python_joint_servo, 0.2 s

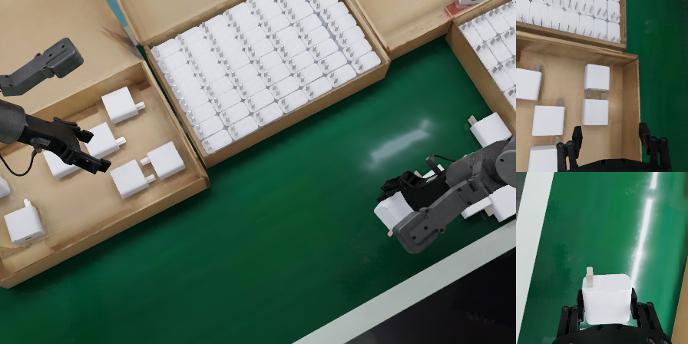R joints 56 77 -70 -112 9 -10 65, 328 -208 127, 1 46 -89, 79 54 29, 50. L joints -90 42 113 -50 -59 25 -78, 492 250 146, -9 -60 -79, -84 -39 39, 70. Camera 124 46 1097, 29 -5 -96, -16 -99 0
right.servo_j([0.970, 1.353, -1.224, -1.956, 0.157, -0.169, 1.131])
right.gripper.move(0.050)
left.servo_j([-1.574, 0.737, 1.980, -0.869, -1.033, 0.431, -1.361])
left.gripper.move(0.070)

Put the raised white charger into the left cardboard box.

right.servo_j([0.927, 1.323, -1.217, -1.894, 0.329, -0.225, 1.003])
right.gripper.move(0.008)
left.servo_j([-1.521, 0.775, 1.947, -0.917, -1.210, 0.501, -1.388])
